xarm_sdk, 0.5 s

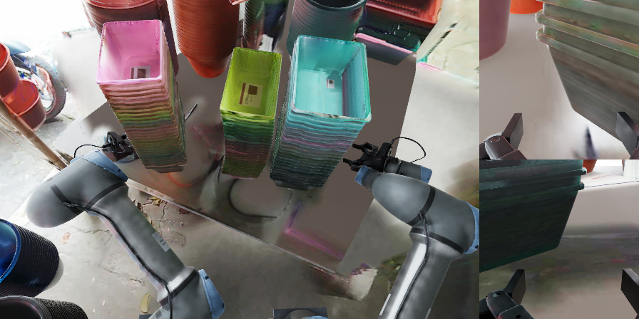R 686 -522 83, 58 73 -36, 78 -63 0, 88. L 788 392 54, 65 -62 -43, -69 -73 1, 87. Camera 71 0 1188, 47 -3 -88, -4 -100 2
right.set_servo_cartesian([685.9, -521.9, 82.7, -179.7, -68.8, 50.9])
right.set_gripper_position(850)
left.set_servo_cartesian([787.7, 392.1, 54.0, 178.5, -64.3, -42.1])
left.set_gripper_position(844)

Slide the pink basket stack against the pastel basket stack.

left.set_servo_cartesian([790.7, 387.2, 62.5, 179.4, -64.6, -43.5])
left.set_gripper_position(846)
